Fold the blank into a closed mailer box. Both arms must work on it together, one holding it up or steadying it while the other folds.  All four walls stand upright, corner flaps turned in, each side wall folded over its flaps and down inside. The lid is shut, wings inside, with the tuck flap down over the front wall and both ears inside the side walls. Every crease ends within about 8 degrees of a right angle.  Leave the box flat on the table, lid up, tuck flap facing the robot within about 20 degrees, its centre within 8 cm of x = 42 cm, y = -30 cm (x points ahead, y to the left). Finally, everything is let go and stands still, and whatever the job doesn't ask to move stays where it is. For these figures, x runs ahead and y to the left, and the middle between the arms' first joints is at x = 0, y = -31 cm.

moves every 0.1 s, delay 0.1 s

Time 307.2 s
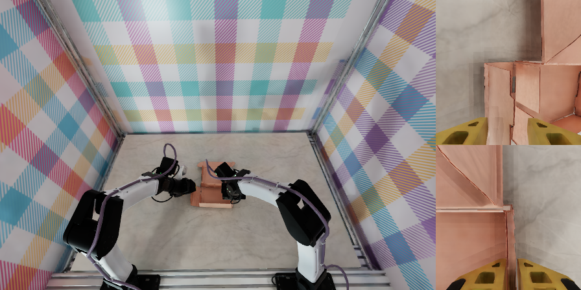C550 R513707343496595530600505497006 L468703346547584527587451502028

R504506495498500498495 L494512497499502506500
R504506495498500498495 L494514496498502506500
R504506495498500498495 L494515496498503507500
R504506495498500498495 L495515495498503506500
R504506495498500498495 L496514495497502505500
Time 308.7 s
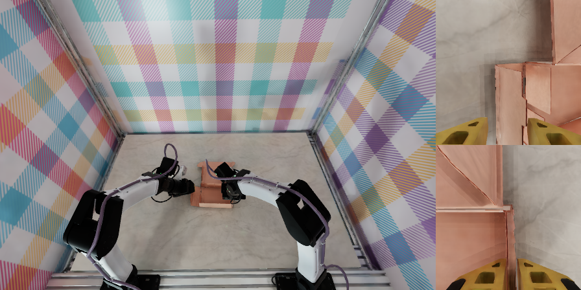C550 R513707343496595530600505497006 L466704347543586528589455499028

R504506495497500498495 L499512495497501502500
R504506495497500498495 L499512495496501502500
R504506495498500498495 L499512495497501502500
R504506495498500498495 L499512495497501502500
R504506495498500498495 L499512495497501502500
R504506495497500498495 L498512495497501502500
R504506495497500498495 L498512495496501502500
R504506495497500498495 L498511496497501502500
R504506495497500498495 L498510496497501502500
R504506495497500498495 L498508496497501502500
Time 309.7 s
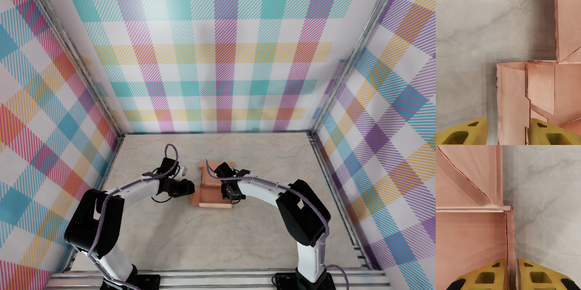C550 R513707343496595530600505497006 L466704346543586527590456499028

R504506495497500498495 L499508496497501502500
R504506495497500498495 L499508497
R504506495497500498495 L499508497
R504506495497500498495 L499510497
R504506495497500498495 L498511497499500501500
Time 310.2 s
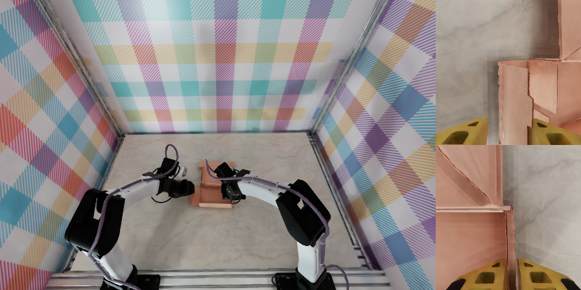C550 R513707343496595530600505497006 L466705346542587526590456499028

R504506495497500498495 L498512496
R504506495497500498495 L498512495498500501500
R504506495497500498495 L499508497
R504506495497500498495 L500504500
R504506495497500498495 L500504500
R504506495497500498495 L500504500
R504506495497500498495 L500504500
R504506495497500498495 L500504500
R504506495497500498495 L500504500
R504506495497500498495 L500502500
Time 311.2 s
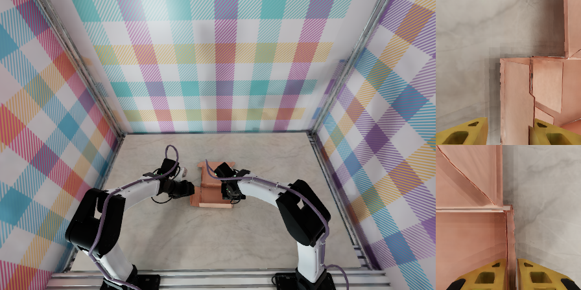C550 R513707343496595530600504497006 L466706345542587525590457500028

R504506495497500498495
R504506495497500498495
R504506495497500498495
R504506495497500498495 L500500500500500500471
R504506495497500498495 L500500500500500500471
